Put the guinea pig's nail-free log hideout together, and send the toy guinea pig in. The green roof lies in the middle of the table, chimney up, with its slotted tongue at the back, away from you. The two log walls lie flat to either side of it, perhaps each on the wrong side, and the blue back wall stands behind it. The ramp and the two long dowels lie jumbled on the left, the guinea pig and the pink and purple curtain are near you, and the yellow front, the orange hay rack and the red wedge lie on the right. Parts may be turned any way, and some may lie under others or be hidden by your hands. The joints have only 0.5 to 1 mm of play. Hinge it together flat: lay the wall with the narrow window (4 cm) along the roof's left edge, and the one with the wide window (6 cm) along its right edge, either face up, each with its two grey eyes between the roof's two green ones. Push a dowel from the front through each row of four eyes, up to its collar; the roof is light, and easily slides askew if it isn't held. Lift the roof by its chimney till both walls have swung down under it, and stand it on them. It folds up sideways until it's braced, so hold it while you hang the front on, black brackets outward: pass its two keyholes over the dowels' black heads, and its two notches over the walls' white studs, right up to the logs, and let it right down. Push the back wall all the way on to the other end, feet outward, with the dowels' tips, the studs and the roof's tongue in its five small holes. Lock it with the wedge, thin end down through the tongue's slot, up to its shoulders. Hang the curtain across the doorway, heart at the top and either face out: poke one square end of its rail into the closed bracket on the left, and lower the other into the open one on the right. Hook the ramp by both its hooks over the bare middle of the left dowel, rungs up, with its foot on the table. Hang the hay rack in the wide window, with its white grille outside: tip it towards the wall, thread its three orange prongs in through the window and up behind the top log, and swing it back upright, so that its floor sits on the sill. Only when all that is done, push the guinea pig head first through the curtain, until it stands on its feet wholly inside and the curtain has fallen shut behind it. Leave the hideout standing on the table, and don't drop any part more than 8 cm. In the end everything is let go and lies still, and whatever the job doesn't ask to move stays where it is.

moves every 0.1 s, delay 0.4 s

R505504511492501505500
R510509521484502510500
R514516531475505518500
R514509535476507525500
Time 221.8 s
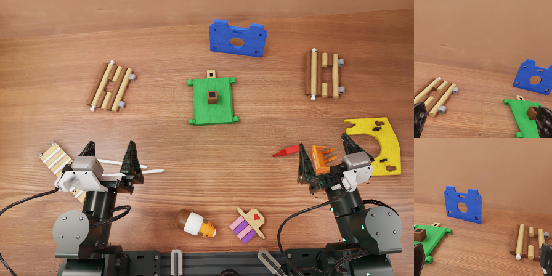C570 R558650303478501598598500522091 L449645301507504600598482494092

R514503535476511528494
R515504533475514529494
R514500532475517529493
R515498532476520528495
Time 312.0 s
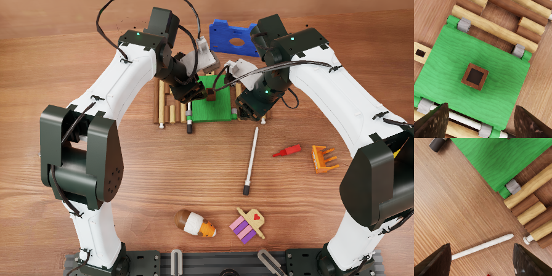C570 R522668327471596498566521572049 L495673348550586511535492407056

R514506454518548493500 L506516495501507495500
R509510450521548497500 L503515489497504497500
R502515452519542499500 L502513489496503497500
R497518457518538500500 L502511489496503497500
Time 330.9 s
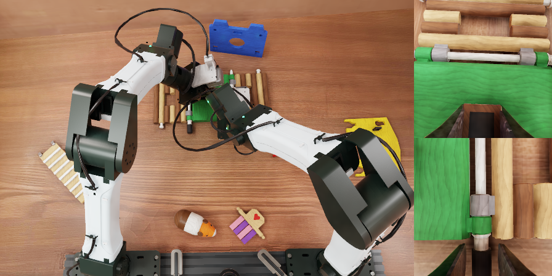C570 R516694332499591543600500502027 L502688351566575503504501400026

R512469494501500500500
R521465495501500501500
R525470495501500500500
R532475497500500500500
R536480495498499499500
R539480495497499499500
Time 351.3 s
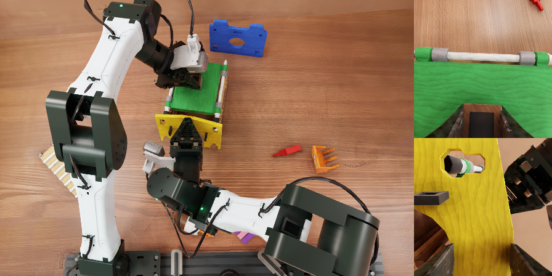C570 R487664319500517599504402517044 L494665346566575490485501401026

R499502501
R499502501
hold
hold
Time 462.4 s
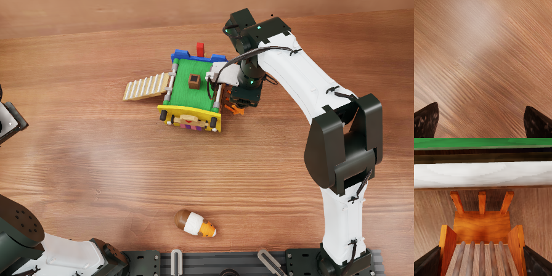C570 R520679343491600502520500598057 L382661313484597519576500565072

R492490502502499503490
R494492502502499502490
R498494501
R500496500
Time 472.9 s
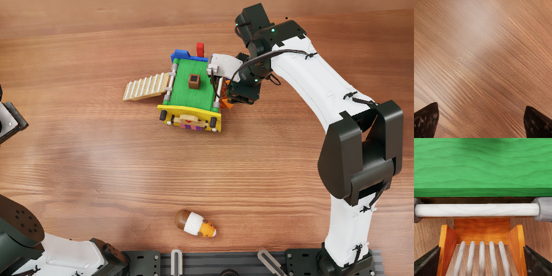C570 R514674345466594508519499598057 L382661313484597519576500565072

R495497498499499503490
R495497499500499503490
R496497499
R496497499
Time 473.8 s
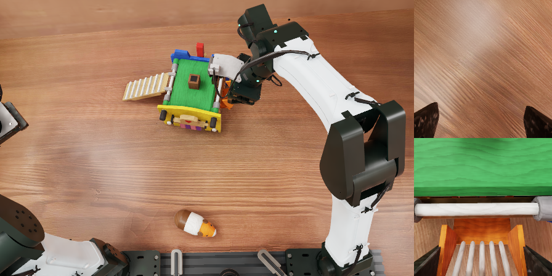C570 R514674344464593508519499598057 L382661313484597519576500565072

R498497500
R498497500
R499497500
R499497500
R499498501
R499498501
R499498501
R499498503
R498498505501500498490
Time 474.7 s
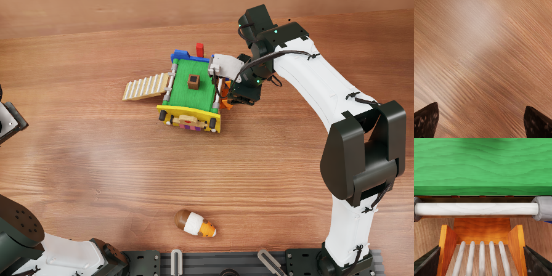C570 R513674344463593507519500598057 L382661313484597519576500565072

R498500504500501496490
R497503504499501495490
R497501504500501493490
R497501504500501492490
R497503502500501491490
R498506500499500491490
R499509502499501492490
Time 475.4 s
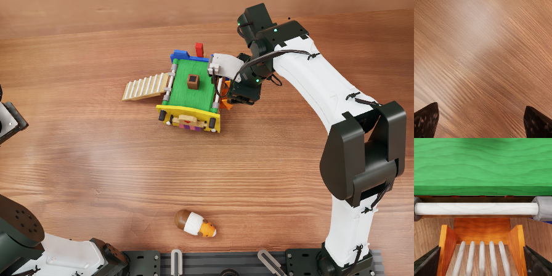C570 R513673344464593507519500598057 L382661313484597519576500565072

R500510504499501494490
R501510505499501495490
R501510505499501495490
R502510505499501495490
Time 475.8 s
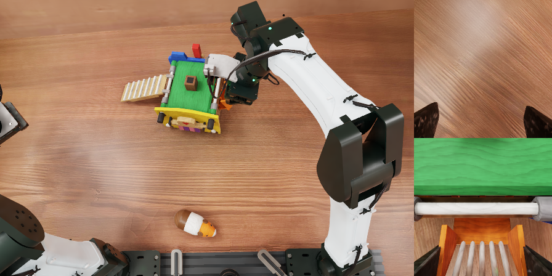C570 R512671342469595507518499598057 L382661313484597519576500565072

R503510505499501496490
R504507504500502497490
R505505503500502498490
R505505503500502499490
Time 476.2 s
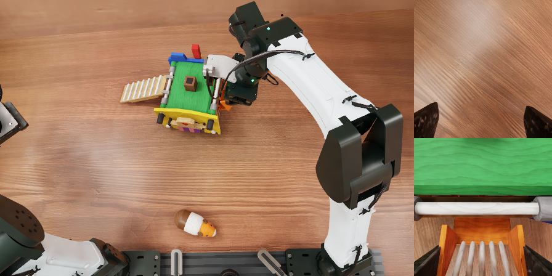C570 R512671342470595507518499598057 L382661313484597519576500565072

R504504503
R504504502500501500490
R504504502501501501490
R504504502501501502490
R505503501500501503490
R505504499499501503490
R504506498499501504490
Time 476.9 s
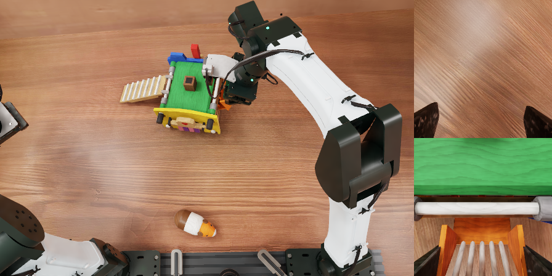C570 R512670342470595507518499598057 L382661313484597519576500565072

R504505498499500503490
R503503499499500503490
R503500502500500503490
R502500502
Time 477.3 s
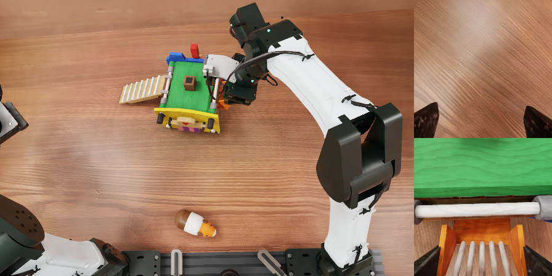C570 R511672343467594508518498598057 L382661313484597519576500565072

hold
hold
hold
hold
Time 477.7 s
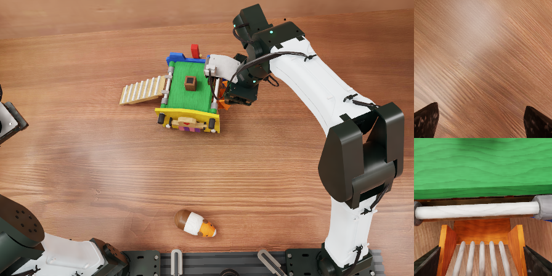C570 R512673344464593508518499598057 L382661313484597519576500565072

hold
hold
hold
hold
hold
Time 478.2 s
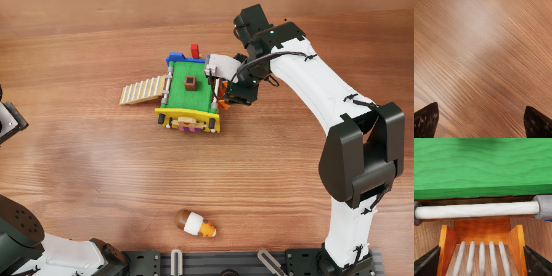C570 R512673344464593508518499598057 L382661313484597519576500565072

hold
R499502501
R497504502499500498490
R497504502499499496490
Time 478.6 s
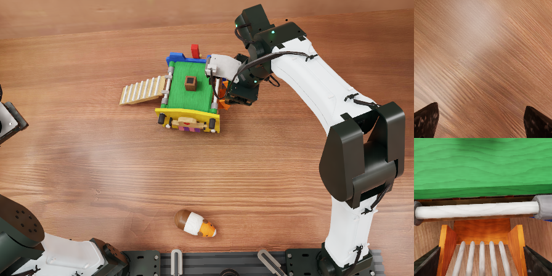C570 R512673344463592507518499598057 L382661313484597519576500565072

R497503502499498494490
R497503504499498492490
R495505506500497491490
R495505505501497490490
R497504503501496490490
R498506502501497491490
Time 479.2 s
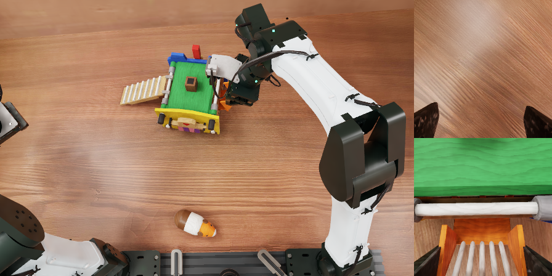C570 R512672343464593506518501598057 L382661313484597519576500565072

R498509503501497493490
R498510504501498494490
R499510504500498494490
R500510504500498495490
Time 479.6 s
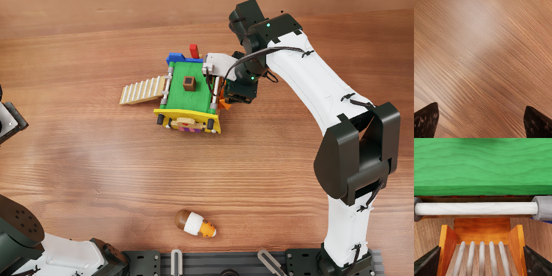C570 R512670343469595505516500599057 L382661313484597519576500565072

R500509504500498495490
R501506502501499497490
R502503502
R502503501501500499490
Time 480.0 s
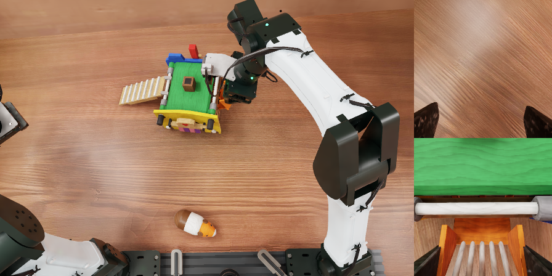C570 R511670343470595505516500599057 L382661313484597519576500565072

R502503501
R502503500501500500490
R502502499
R503502499500500502490
R503501498
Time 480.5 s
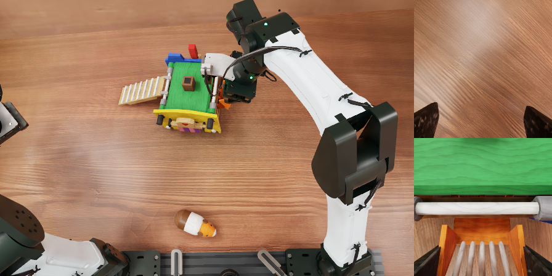C570 R511670343470595505515499599057 L382661313484597519576500565072

R503503497500500503490
R503504496499499504490
R503503496499500503490
R501501497499499503490
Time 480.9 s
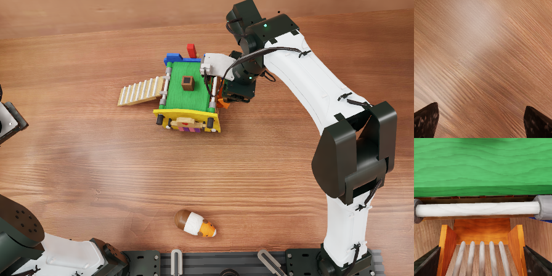C570 R511671344469595506515498599057 L382661313484597519576500565072

R500499499500500503490
R500498499
R500498498
R501498497
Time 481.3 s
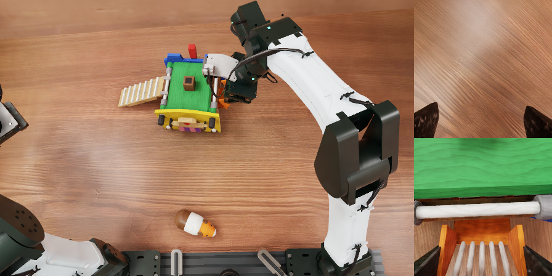C570 R511672344465594506514499599057 L382661313484597519576500565072

R501498497
R501498498
R500497498
R500497499
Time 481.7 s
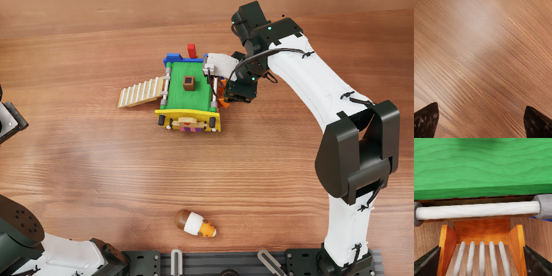C570 R511672344464593507514498599057 L382661313484597519576500565072

R500497500
R501498500
R501498500
R500498500
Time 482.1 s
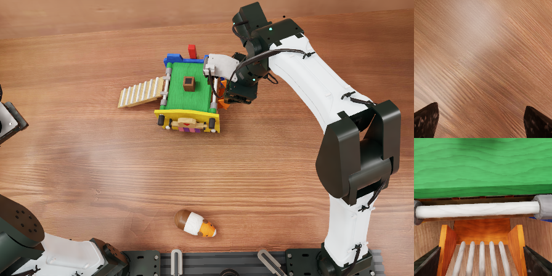C570 R511673344463593506514499599057 L382661313484597519576500565072

R500498501
R500498501
R500498501
R500498501
hold
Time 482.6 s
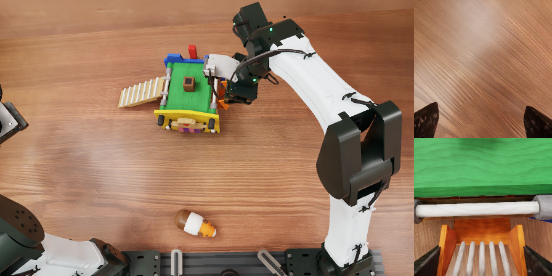C570 R511672344463593506514499599057 L382661313484597519576500565072

R499498501
R498500502
R497502504500499498490
R497503504499499496490
R497504504500499495490
R495506506501498494490
R495509505500498492490
R498511503499498490490
R500515502499498489490
R502520502498499489490
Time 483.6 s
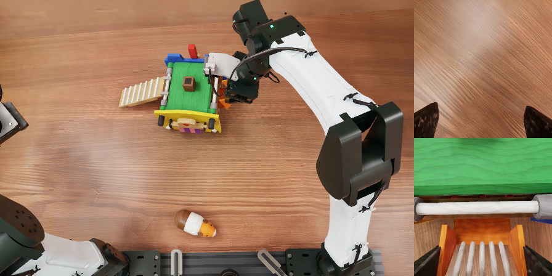C570 R511670343464593505514500599057 L382661313484597519576500565072

R502523503498500491490
R502524504498500492490
R502524504497500492490
R503524503497500493490
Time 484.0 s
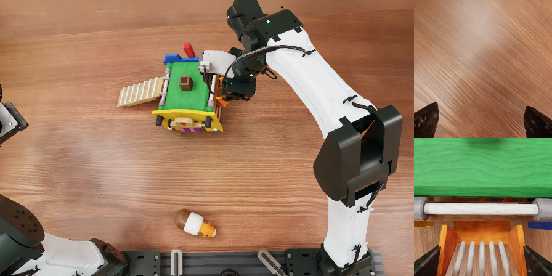C570 R510666343467594506512498599057 L382661313484597519576500565072

R504523503497500493490
R505519501498500495490
R504511500499500498490
R502507499
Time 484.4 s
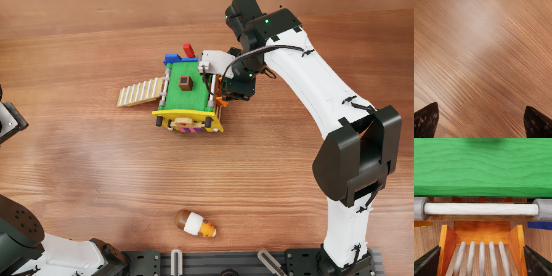C570 R510666343468595506512497599057 L382661313484597519576500565072

R501507499499500501490
R502507498
R502506497499500502490
R502506496498500503490
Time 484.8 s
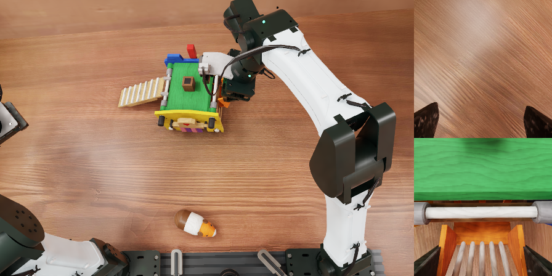C570 R510668343471595506512497599057 L382661313484597519576500565072

R502504496498500504490
R502505495498499505490
R502507494497499505490
R502505494497499505490
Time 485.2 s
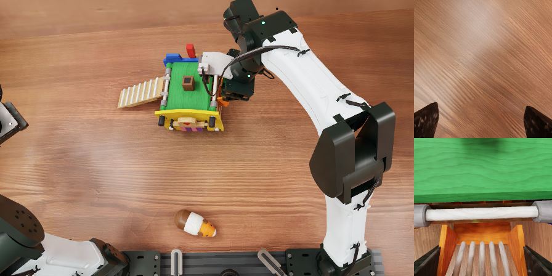C570 R510669344470595507512496599057 L382661313484597519576500565072

R500502496498500505490
R499500498499500506490
R500499498499500505490
R501499497499500503490
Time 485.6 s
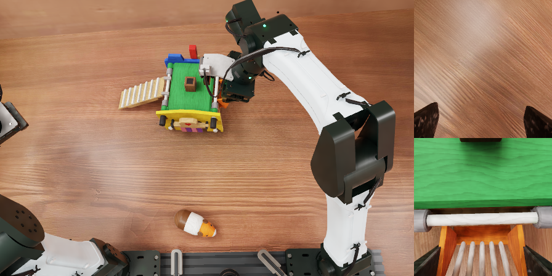C570 R510671344467594506511498599057 L382661313484597519576500565072

R501499496
R501499496
R502499496
R502499496
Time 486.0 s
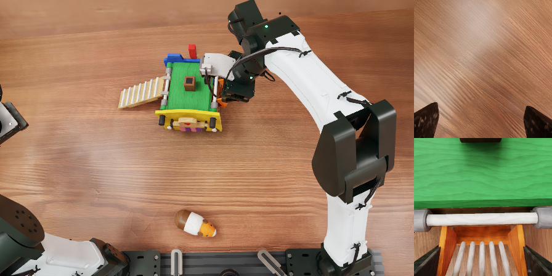C570 R509671344464593506511498599057 L382661313484597519576500565072

R501499496
R501498497
R500498498
R500497499
R500498499
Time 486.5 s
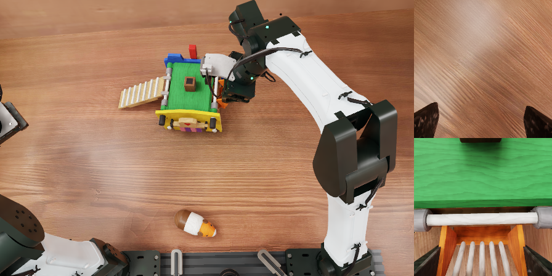C570 R510672344464593506511499599057 L382661313484597519576500565072

hold
hold
hold
hold
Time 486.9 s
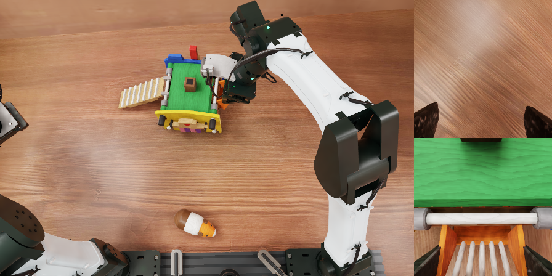C570 R510672344463593505511499599057 L382661313484597519576500565072

hold
R502501501500500501490
R503501502500501502490
R503503502501501505490
R503504502501500507490
R502504501501500509490
R501505501501500510490
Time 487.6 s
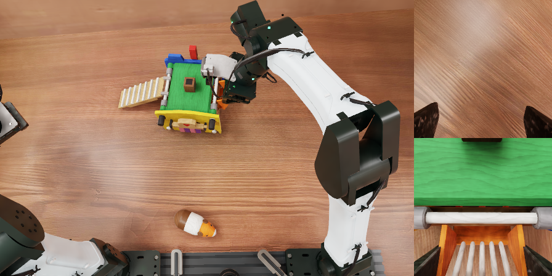C570 R510671343462592505511499599057 L382661313484597519576500565072

R500504501501500511490
R500505500500500511490
R500505500500499511490
R500505500500500511490
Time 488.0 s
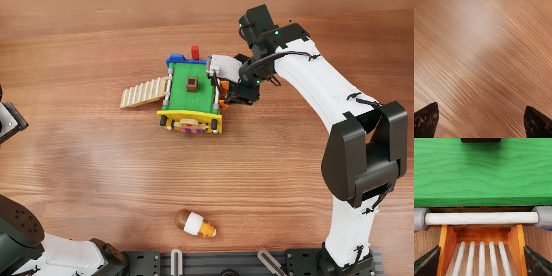C570 R511673344455589506512499599057 L382661313484597519576500565072

R500505500500500511490
R500505500500500510490
R500505500499500509490
R500505500499500508490
